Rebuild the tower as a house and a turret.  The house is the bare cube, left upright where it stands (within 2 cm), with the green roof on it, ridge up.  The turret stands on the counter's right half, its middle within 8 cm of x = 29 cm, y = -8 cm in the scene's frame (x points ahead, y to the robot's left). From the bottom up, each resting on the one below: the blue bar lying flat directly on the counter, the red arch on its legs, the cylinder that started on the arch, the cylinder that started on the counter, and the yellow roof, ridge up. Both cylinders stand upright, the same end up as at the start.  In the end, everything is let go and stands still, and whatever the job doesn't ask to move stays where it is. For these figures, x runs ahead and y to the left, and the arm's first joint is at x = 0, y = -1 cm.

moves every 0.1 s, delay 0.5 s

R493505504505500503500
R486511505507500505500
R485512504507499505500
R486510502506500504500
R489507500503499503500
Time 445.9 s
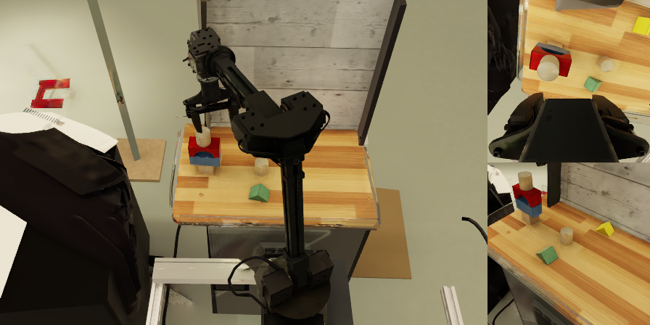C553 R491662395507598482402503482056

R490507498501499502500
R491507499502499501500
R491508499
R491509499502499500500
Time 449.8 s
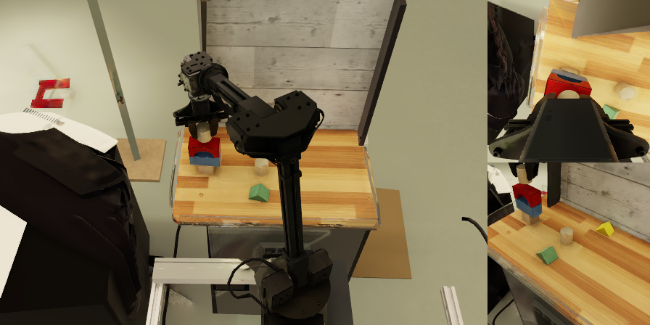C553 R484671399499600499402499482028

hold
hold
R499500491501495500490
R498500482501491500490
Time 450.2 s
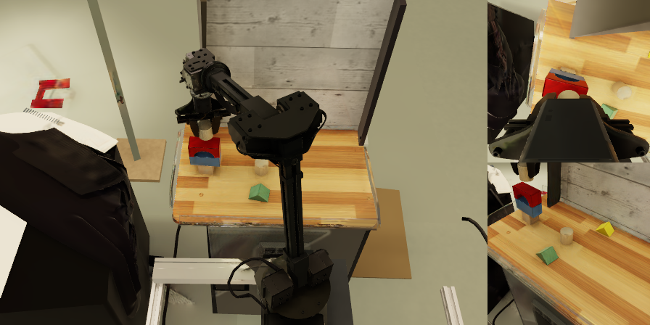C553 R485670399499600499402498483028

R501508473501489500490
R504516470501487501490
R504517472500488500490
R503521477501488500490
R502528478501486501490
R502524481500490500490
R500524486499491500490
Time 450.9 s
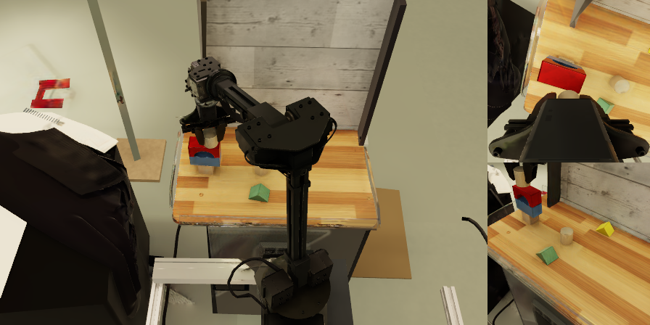C553 R488672393499600499404498473028

R498526490500490500490
R500528489499492499490
R500519491498495499490
R500517494498496499490
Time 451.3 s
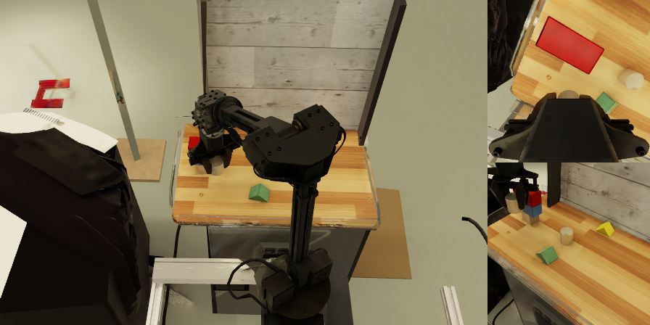C553 R490680384499600499409499458028

R498517496499496500490
R499519495498496499490
R499517495498496499490
R499514496499497500490
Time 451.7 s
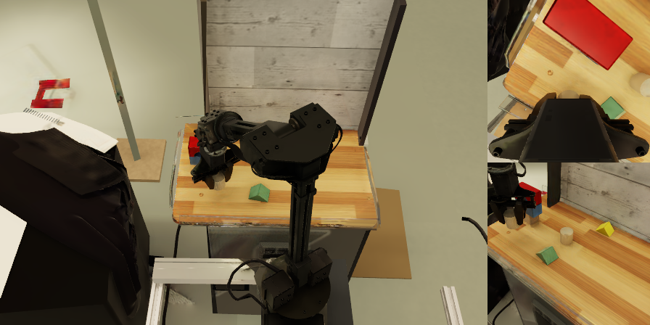C553 R491687381498600501414499448028

R499512495499498500490
R499512495499498499490
R499510496
R499510496
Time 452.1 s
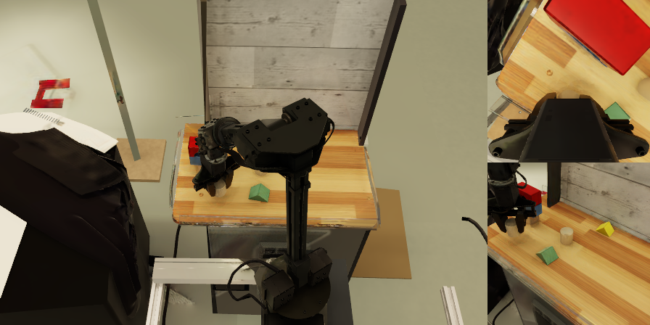C553 R491692381498600500417499444028

R499510497
R500508496
R499506496
R499504497
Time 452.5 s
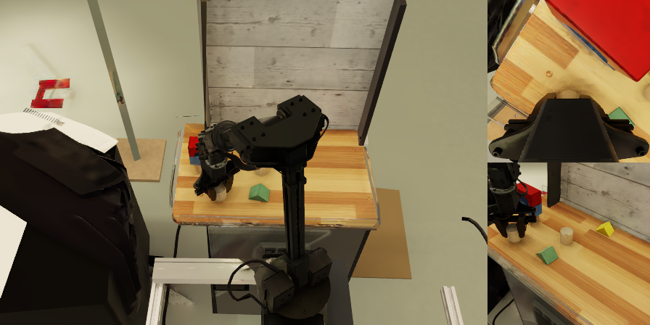C553 R491695381499600500418499443028

R499504497
R499505497
R499504497
R499503497
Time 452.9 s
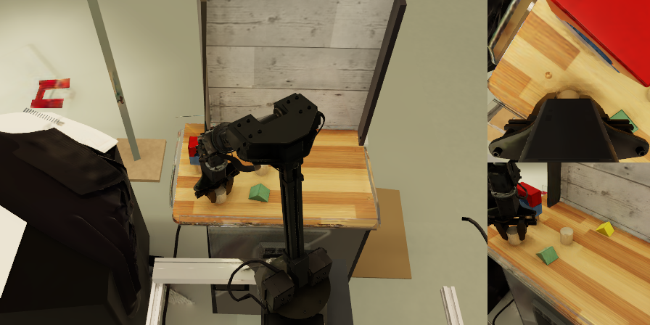C553 R491696381499600500418499443028

R500502498
hold
hold
hold
hold
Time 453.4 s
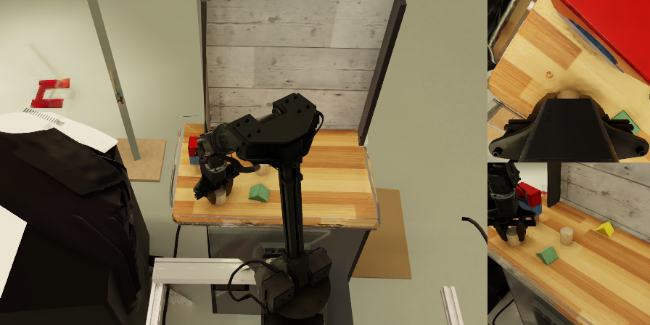C553 R490697380499600499419499442028

R500499500500499500529
R500499500500499500529
R501486503500499501525
R502473505501499502506
R502466505501492502500
R499462506502485502500
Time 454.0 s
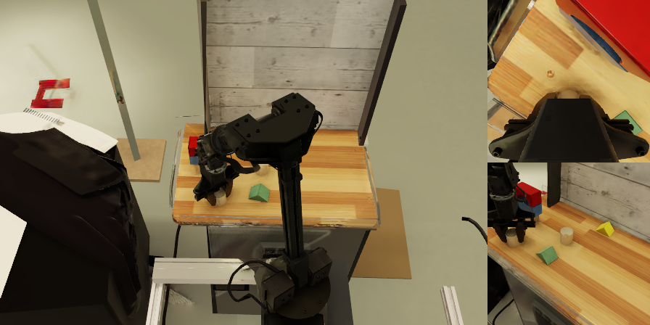C553 R490698380499600499419499442029

R499465505502484501500
R499468505502484501500
R498468507501483501500
R498468509501482501500
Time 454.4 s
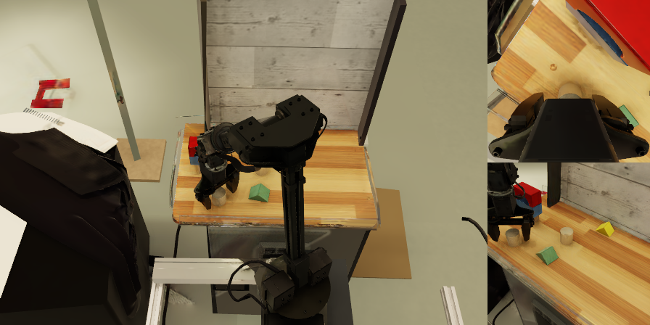C553 R491694379500600497423498437055

R498473514501482501500
R498477517500483500500
R497487521500484500500
R497494523500486500500
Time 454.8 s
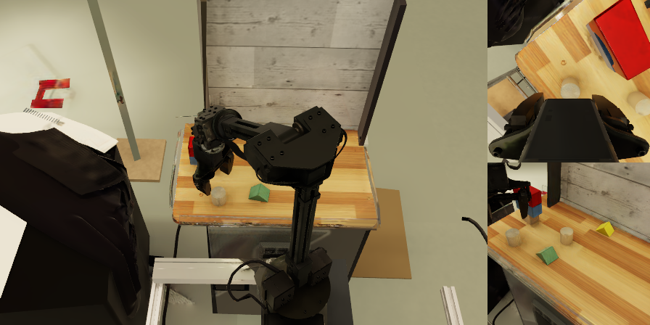C553 R489682380499600497441497419055

R500501516498491499500
R500504513499493499500
R500505511500494499500
R500505510500494500500
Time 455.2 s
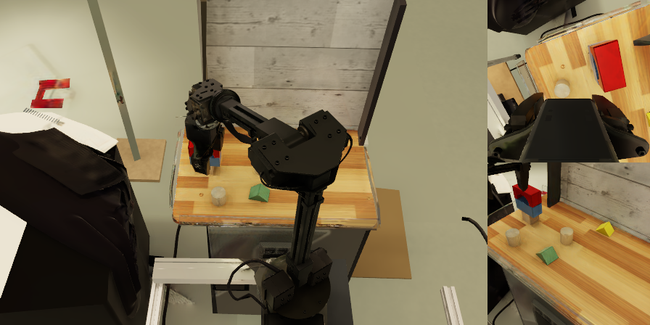C553 R487672386498600499466498406055

R501504510500495500500
R500503510501497500500
R500503510501497500500
R501501507
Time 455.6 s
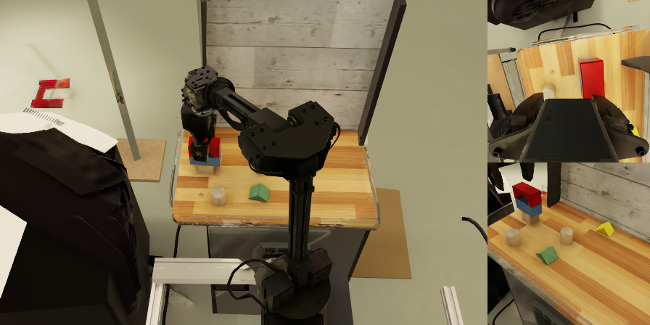C553 R485672392499600498481498402055

R501502506501498500500
R501502508501496500500
R502502506
R502500505
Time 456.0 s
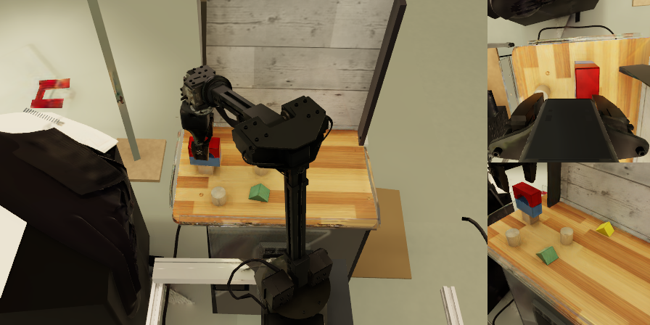C553 R484674394499600497489497401055

R502498504
R503499504
R503499503
R502499503
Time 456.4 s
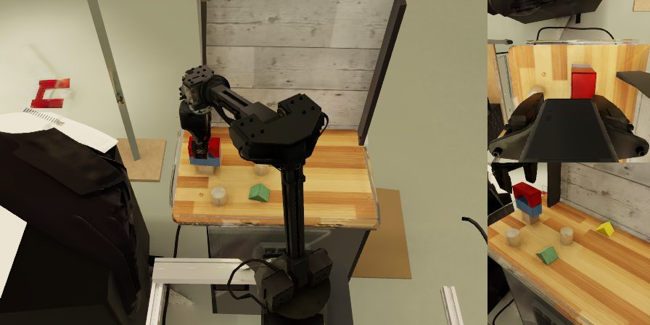C553 R483675396499600498494498400055

R501499502
R502499502
hold
hold
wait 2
